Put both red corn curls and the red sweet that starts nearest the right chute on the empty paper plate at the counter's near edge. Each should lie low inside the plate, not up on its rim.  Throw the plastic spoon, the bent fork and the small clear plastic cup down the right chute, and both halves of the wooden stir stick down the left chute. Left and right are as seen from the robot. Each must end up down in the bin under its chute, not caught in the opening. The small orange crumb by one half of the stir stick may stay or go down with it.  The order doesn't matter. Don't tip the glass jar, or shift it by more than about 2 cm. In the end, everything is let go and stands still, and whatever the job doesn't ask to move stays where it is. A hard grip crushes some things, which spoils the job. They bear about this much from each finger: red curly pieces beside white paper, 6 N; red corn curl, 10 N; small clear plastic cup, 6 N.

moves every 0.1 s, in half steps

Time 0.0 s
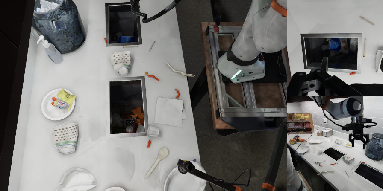C569 R495662413508597525503524403088e603560378

R509526497496484499460
R517552492492470497460
R526574489489456498460
R531586485487450498460
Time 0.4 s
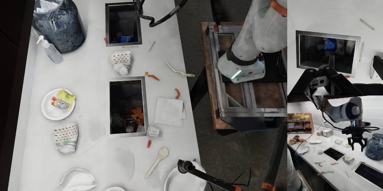C569 R498669413507597523517522404064e603560378

R533588483484448499462
R535588480483446501471
R533586479483446501480
R531584477483446501490
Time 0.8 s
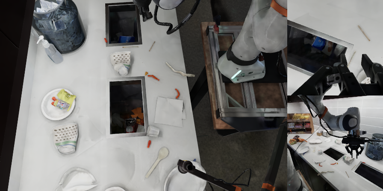C569 R503682411504598518543515411031e603560379

R529584478483446501500
R526586479483446501500
R525588480483448501500
R525588480483448501500
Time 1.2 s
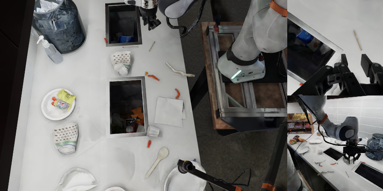C569 R508695409501599511565508424030e600561380

R522588481484448499500
R521588483484446499500
R520590484486446500500
R519588486486448500500
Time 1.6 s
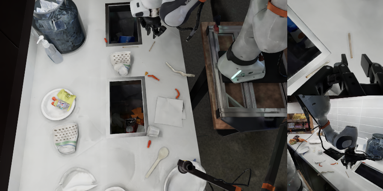C569 R512708406501600504583501444030e593562381

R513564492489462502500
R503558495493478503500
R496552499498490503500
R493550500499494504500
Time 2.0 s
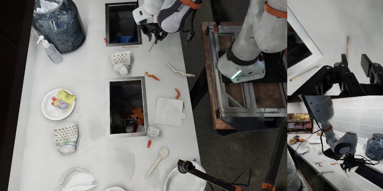C569 R514716406501600500589499454030e585564382

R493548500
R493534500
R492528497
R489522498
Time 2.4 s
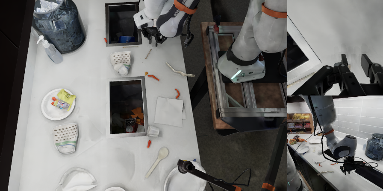C569 R514722406502600500589499455030e579566382

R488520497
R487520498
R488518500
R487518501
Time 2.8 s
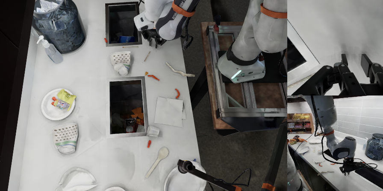C569 R515724405501600500589499455030e577567382

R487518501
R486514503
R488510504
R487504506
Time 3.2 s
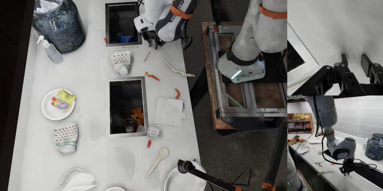C569 R514726405501600500589499455030e575568382

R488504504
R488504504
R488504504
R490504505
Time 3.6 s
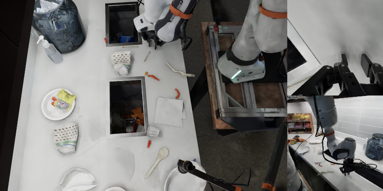C569 R514726405500600500590500455030e574568382

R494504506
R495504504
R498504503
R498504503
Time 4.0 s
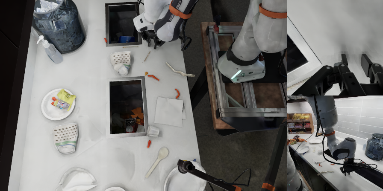C569 R513726405500600500590500455031e574568382

R499504502
R499504502
R499504502
R499504502
R499504502
R499504502
R499504502
R499504502
R497488498
R496474495
R485466469
R479462444
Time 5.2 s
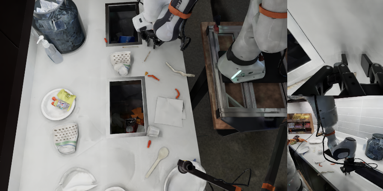C569 R511725405499600500590501456031e574568381

R480462435
R485470428
R491478437
R494484446
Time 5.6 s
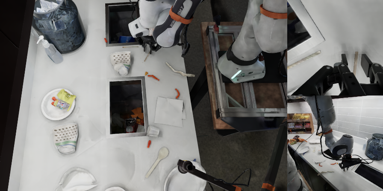C569 R507724396498600500590502456031e575568379

R498486456
R500488464501502496500
R502496475501502496500
R505502484502502494500
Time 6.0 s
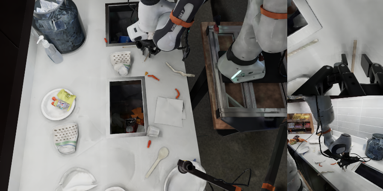C569 R506724391498600500590502457031e574568378

R505508492502504494500
R504508493501504496500
R504508493
R502510494
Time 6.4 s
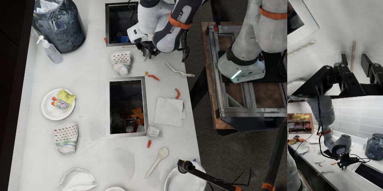C569 R507726391499600500590501457031e572569378

R502504494
R501504496
R501504496
R501504496
R501504496
R501504496
R501504496
R501504496
R501504496
R501504496
R501504496
R501504496
R501504496
R501504496501504498470
R501504496501504498470
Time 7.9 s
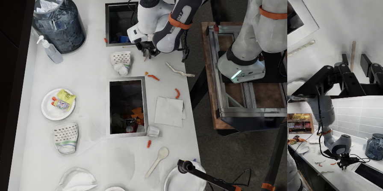C569 R507726391499600500590500456024e572569378

R501504496501504498472
R501504496501502498481
R499504497501502498490
R501504498
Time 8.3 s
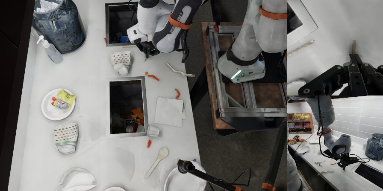C569 R507726390500600499589500455004e572569378

R501504498
R501504498
R501504498
R501504498
R501504498
R501504498
R501484498
R501464498
R491432480
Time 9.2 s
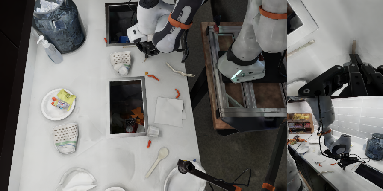C569 R506726390500600500589500454004e573568377

R484402459
R478402435
R476412420
R480434418
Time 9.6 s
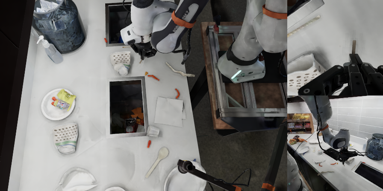C569 R500717381499600500589501454004e578566376

R481454416
R480468418
R476474423
R474482423
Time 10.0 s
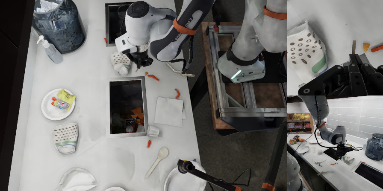C569 R496714368498600499589501454004e578566373

R469490423
R467492426
R465496425503498495497
R464498424503498495497
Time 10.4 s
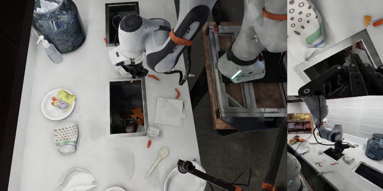C569 R490715355498600498589501454004e573569369

R466500428505498496497
R468500436505498496497
R473498447505498496497
R477494461505498496497
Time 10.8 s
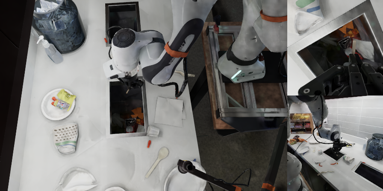C569 R486718343499600498589500455004e568572365

R481490471505498496497
R484486480505498496497
R488484485505498496497
R492482490505498496497
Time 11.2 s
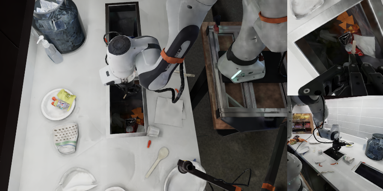C569 R483719338499600498589500454004e565574363

R495482492507498497497
R497480493507498497497
R497480493506498499497
R497480493
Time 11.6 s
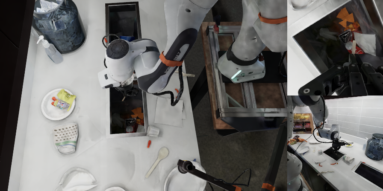C569 R482720336499600498589500454004e564575362

R498478499504498498497
R499478504505498496497
R502478508505498496527
R503476509505498496527
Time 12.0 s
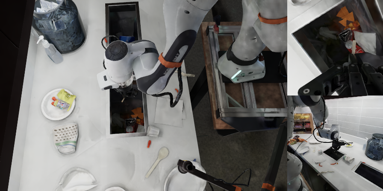C569 R481720335499600498589500454010e563576362

R505476510506498499525
R505476510506498499516
R505476510506498499508
R506478509
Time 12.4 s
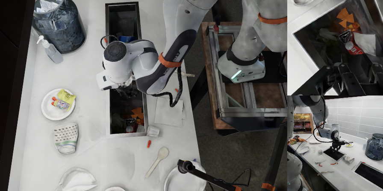C569 R481719335500600499589500455030e563576362

R505480508
R506486506
R505494503
R506502502
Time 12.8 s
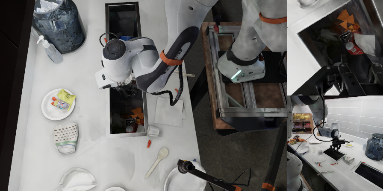C569 R481717336500600500589500455030e565574362

R506506502
R506506502
hold
hold
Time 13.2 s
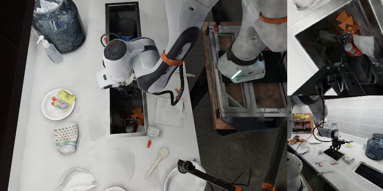C569 R482717336501600501589500455030e565574362

R496500499
R496498499
R496500499
R497500498
R497500498
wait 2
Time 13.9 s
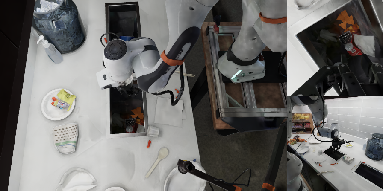C569 R482717336500600501589500455030e565574362

hold
hold
R523498515497486501500
R549494532496470499500
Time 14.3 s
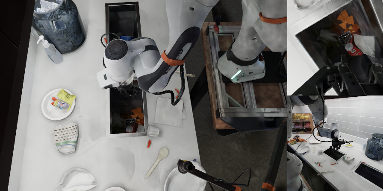C569 R483717337500600500590500457030e566574363

R570490546494456498500
R583484556492450497500
R587480557489448498500
R589478553488448500500
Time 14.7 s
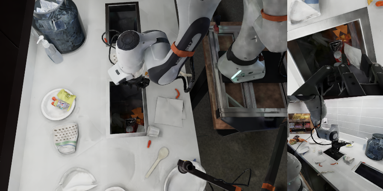C569 R493717345501600499598499480030e572570367

R589478551488448500500
R590480549488448500500
R590480549488448500500
R587482549487448501500
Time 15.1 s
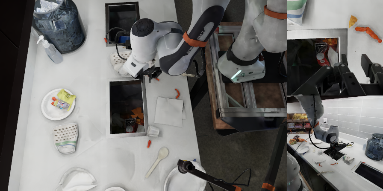C569 R506716353504600496600497505030e581565370

R584484550487446501500
R584484550489446502500
R583486549489446502500
R582488551489448502500
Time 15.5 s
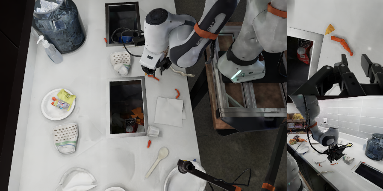C569 R519715360506600494595496532030e590562373

R581488552489448502500
R579488554489448502500
R578488553487448501500
R577488550487450501500
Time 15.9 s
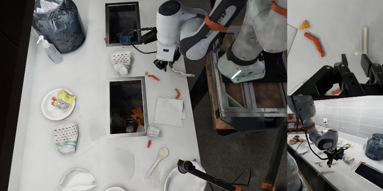C569 R531716368508599492584497555030e598561375

R555486536490464501500
R534506517492478502500
R514520504493488500500
R504534498496492499500
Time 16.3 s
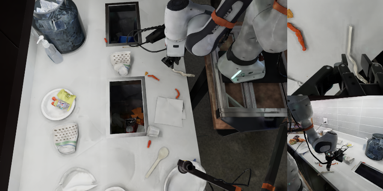C569 R538717372509599491577499564030e602560376

R496540495496496499500
R493534496
R491534496
R489530498
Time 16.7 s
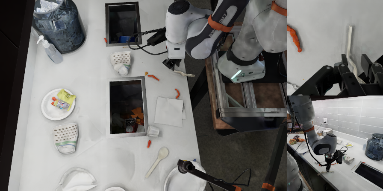C569 R539721371509599491576499565030e598561376

R488530497
R486530496
R486524496
R483524496
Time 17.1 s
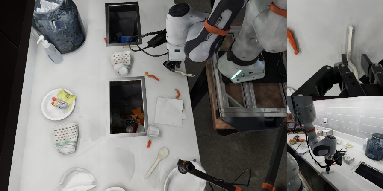C569 R540723371509599491576499565030e594562375

R482526498
R481520497
R481518497
R481512497
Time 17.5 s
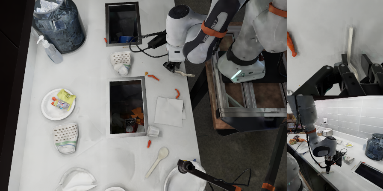C569 R540725371509599491576499565030e591562374

R481510497
R481508497
R481508497
R483508496
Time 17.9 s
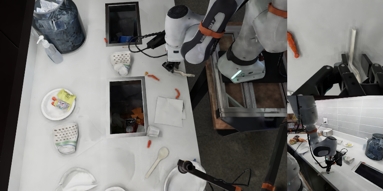C569 R538726371509599490576500565030e589562374

R489506498
R496504499
hold
hold
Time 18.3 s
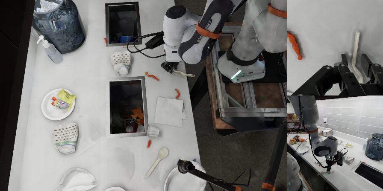C569 R537726371509599490576500565030e588563374

hold
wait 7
R502504501500500500470
R502504501500500500470
R503504499500500500472
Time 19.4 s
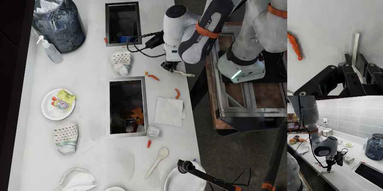C569 R537726371508599489576501565015e588563374

R500500500500500500481
R500500500500500500490
hold
hold
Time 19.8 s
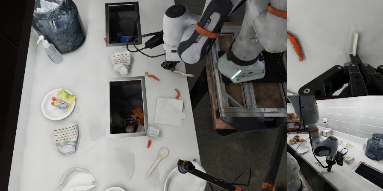C569 R536726371508599489576501565003e588563374

hold
hold
R503500499500500500527
R503500499500500500527
R504500501500500500526
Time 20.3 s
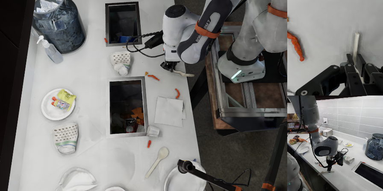C569 R536726371508599489576501565018e588563374

R506500502500500500517
R506500502500500500508
R506500502
R506498502
R506498502
R506500502
R506498502
R506498502
R506500502
R505480503
R504460505
